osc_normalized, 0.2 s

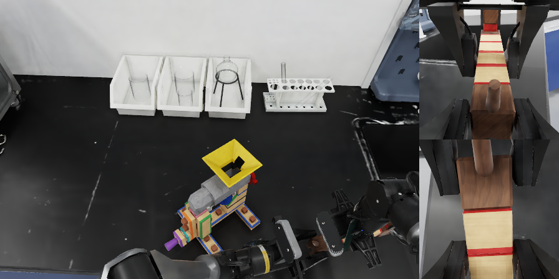R 289 -263 102, 10 2 -100, 95 31 10, 31. L 272 -204 89, 32 -94 -12, -95 -31 -10, 32. Camera -1 24 766, 65 3 -76, 5 -100 0

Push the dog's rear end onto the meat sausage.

[0.000, 0.005, -0.001, -0.003, -0.002, 0.001, 1.00, -0.005, 0.022, -0.005, 0.015, 0.008, 0.003, 1.00]
